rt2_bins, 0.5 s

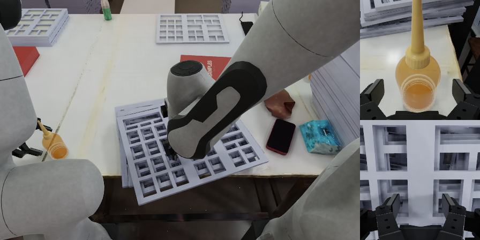R 247 0 90, -1 -1 -100, 32 -95 1, 54. L 312 464 79, 0 -82 -57, -100 0 0, 85. Camera -161 28 714, 66 -2 -75, -2 -100 1

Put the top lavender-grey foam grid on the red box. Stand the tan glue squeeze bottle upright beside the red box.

0 128 128 126 128 128 128 231 128 114 119 127 128 128 132
